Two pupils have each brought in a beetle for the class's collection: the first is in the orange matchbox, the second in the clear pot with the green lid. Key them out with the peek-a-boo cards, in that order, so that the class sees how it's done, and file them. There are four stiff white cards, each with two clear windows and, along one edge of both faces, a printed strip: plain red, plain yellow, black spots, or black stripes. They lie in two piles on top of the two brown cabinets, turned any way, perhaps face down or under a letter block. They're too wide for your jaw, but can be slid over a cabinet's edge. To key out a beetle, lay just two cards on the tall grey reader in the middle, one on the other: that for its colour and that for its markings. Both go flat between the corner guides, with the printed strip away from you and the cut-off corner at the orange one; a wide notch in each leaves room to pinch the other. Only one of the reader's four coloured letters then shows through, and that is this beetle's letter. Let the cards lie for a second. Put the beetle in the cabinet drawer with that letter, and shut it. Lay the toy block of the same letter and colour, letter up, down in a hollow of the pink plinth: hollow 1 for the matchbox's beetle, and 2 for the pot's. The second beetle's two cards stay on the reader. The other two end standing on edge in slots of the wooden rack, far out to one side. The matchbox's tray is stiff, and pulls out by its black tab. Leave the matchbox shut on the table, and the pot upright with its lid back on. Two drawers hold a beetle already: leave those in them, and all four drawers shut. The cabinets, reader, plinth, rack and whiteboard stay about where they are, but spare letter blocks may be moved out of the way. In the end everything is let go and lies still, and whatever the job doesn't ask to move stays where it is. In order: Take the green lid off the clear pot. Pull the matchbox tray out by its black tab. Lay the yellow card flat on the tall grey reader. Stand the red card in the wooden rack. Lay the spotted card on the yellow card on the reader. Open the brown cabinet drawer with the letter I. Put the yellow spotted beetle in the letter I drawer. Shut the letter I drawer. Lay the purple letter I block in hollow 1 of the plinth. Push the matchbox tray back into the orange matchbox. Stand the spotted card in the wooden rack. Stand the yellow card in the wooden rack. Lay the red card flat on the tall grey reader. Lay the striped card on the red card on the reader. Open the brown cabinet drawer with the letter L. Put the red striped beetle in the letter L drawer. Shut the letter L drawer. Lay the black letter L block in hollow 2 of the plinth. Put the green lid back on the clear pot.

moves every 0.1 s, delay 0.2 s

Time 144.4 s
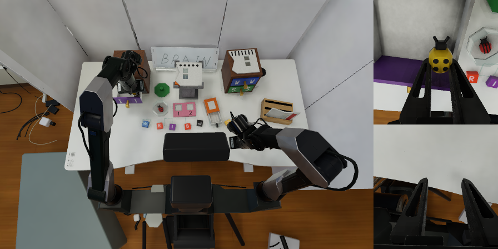C572 R558721302498598519600501508042 L442711360493599513599505511023

L495510508
L496508507
L497505504
L497505504
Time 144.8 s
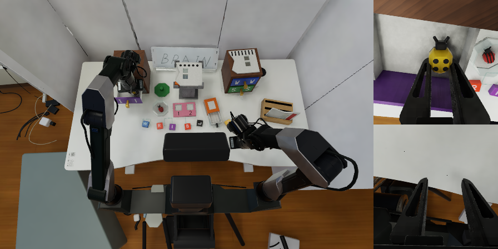C572 R558721302498598519600501508042 L441715363493599512599505511023

L496505505
L496507505
L496507505
L497504503
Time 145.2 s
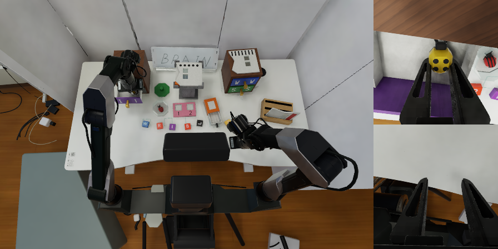C572 R558721302498598519600501508042 L440716364493599512599505511023

L498502502
hold
hold
hold
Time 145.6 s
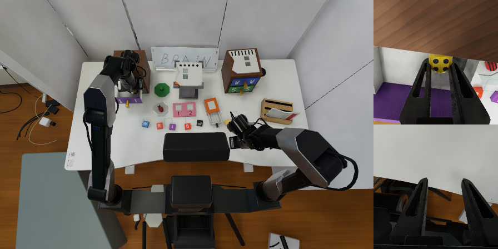C572 R558721302498598519600501508042 L440717365493599512599505511023

hold
L499500500500500499514
L499500500500500499512
L499500500500500500508
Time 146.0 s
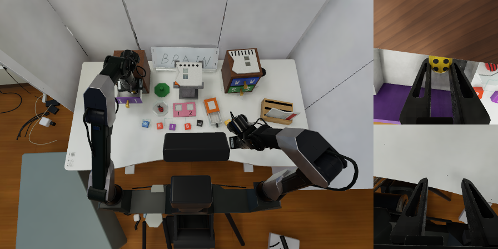C572 R558721302498598519600501508042 L439718365494599512599505511025

hold
hold
hold
L503493493
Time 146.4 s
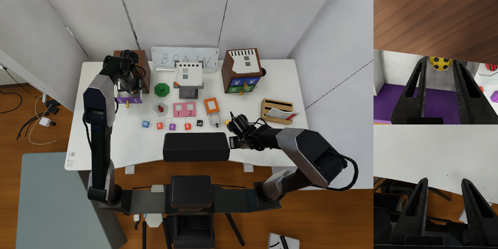C572 R558721302498598519600501508042 L439718365494599512599505511034

L506487487
L509475481
L514467478
L511464477505501500500
L507465479509502500500
